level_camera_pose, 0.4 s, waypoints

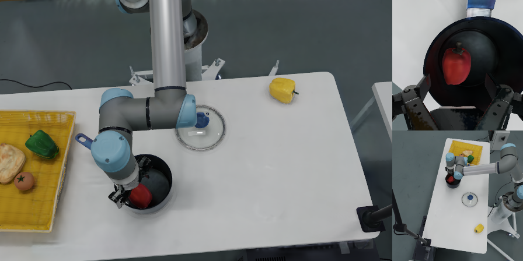R -192 928 268, 0 100 1, 56 -1 83, 87. Camera 1020, -2 90 44, 100 2 0
R452732317500600501556499583087

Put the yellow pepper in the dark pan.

R490730326500600500556500583088
